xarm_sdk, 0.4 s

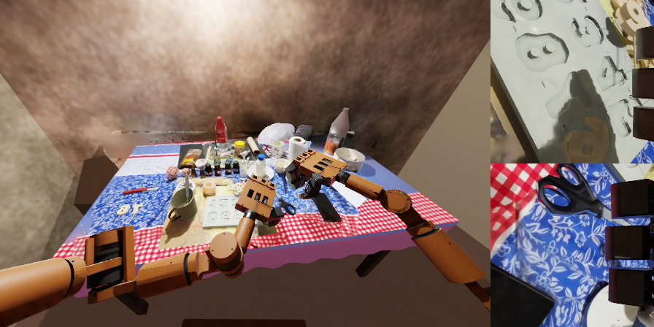R 594 -237 136, -13 -3 -99, -97 20 12, 43, tips -133 -54 130, -144 -102 127, -120 -130 127, -97 -155 115. L 545 -68 57, 2 16 -99, 88 46 9, 73, tips -132 53 134, -164 134 128, -141 164 127, -115 188 116. Base. Camera 82 -1 637, 82 0 -57, 0 -100 1
right.set_servo_cartesian([593.5, -237.4, 136.3, 172.9, -3.0, -101.4])
right.set_gripper_position(317)
right.move_thumb(-133.2, -54.0, 130.2)
right.move_index(-143.9, -102.4, 127.1)
right.move_middle(-119.8, -129.6, 126.6)
right.move_ring(-96.7, -154.8, 114.6)
left.set_servo_cartesian([545.2, -68.5, 56.9, 174.7, -7.5, 118.3])
left.set_gripper_position(509)
left.move_thumb(-132.2, 52.9, 134.3)
left.move_index(-164.0, 134.3, 128.4)
left.move_middle(-141.0, 163.8, 127.3)
left.move_ring(-114.5, 188.0, 115.8)
base.move(0.0, 0.0, 0.0)

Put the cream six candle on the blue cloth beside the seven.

right.set_servo_cartesian([593.5, -237.4, 136.3, 172.9, -3.0, -101.5])
right.set_gripper_position(308)
right.move_thumb(-133.5, -54.4, 129.7)
right.move_index(-144.2, -102.5, 126.6)
right.move_middle(-119.8, -129.7, 126.9)
right.move_ring(-95.9, -154.1, 114.4)
left.set_servo_cartesian([556.2, -55.8, 50.2, 176.2, -9.2, 117.1])
left.set_gripper_position(506)
left.move_thumb(-132.2, 52.8, 134.4)
